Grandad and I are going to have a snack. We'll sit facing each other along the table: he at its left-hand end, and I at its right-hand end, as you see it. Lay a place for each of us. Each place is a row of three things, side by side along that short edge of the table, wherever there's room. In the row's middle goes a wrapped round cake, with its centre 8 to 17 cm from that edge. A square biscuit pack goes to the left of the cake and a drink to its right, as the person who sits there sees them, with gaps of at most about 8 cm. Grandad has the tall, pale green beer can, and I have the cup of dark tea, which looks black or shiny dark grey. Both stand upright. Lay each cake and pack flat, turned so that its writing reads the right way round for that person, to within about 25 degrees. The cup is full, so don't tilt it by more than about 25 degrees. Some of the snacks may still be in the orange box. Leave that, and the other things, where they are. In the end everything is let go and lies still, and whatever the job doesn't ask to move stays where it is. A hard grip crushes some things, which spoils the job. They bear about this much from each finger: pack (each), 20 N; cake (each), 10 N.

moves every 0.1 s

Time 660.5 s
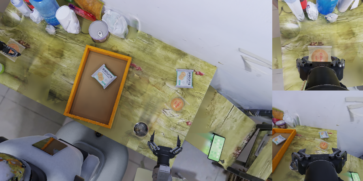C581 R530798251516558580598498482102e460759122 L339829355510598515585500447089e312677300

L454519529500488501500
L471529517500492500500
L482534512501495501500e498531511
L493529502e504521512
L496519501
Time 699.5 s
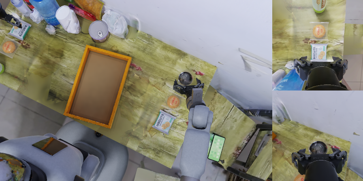C581 R559826317495572569600501506102e542754180 L340823385500600500410500544101e353680324

R500452504
R500453503e511477495
R499463503e510478497
R500473502
R498488501
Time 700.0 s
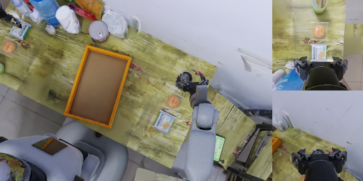C581 R559809318495572570600501506102e546746177 L340823385500600500410500544101e353680324

R499494501
R499498501
R499498501
hold
hold
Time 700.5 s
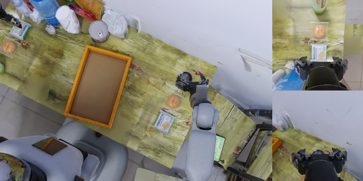C581 R559809318495571570600501506102e546745177 L340823385500600500410500544101e353680324

hold
hold
hold
hold
hold
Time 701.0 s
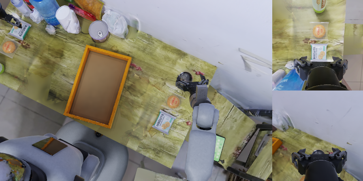C581 R559809318495571570600501506102e546745177 L340823385500600500410500544101e353680324

hold
hold
hold
hold
hold
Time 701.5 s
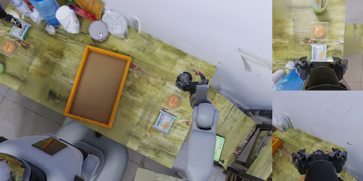C581 R559809318495571570600501506102e546745177 L340823385500600500410500544101e353680324

done
